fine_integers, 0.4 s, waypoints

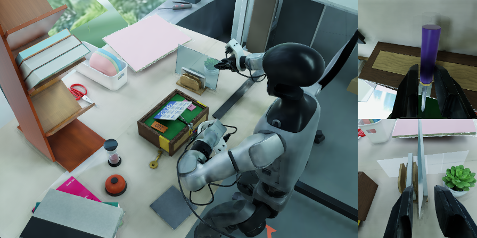R 356 -244 130, 89 10 -45, 4 -99 -14, 25. L 258 33 49, 52 -29 -81, 17 96 -24, 16. Camera -129 679 1012, 38 -52 -76, -81 -59 0
35633,-24425,12975,-25661,576,-15618,2500,25831,3288,4923,1317,25450,-3732,1583

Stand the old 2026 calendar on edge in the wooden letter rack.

31086,-21545,14815,-25104,-2284,-16280,2618,25833,3290,4938,1315,25447,-3728,0
